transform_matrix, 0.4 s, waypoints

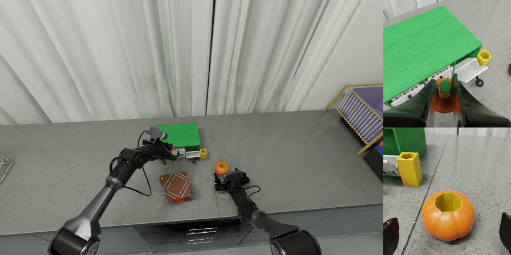R 370 -214 54, 93 18 -32, 19 -98 0, 94. L 434 38 199, 65 -47 -60, -58 -82 1, 11. Camera -50 -27 854, 66 -4 -75, -7 -100 0
right matrix: 0.316 0.186 0.930 0.370 0.060 -0.983 0.176 -0.214 0.947 0.000 -0.321 0.054; gripper: 0.094
left matrix: 0.491 -0.577 0.653 0.434 -0.341 -0.816 -0.466 0.038 0.802 0.006 -0.597 0.199; gripper: 0.011

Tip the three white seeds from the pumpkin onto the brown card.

right matrix: 0.311 0.186 0.932 0.394 0.058 -0.982 0.177 -0.211 0.949 -0.001 -0.316 0.035; gripper: 0.096
left matrix: 0.490 -0.578 0.652 0.434 -0.343 -0.816 -0.465 0.038 0.801 0.004 -0.598 0.199; gripper: 0.000
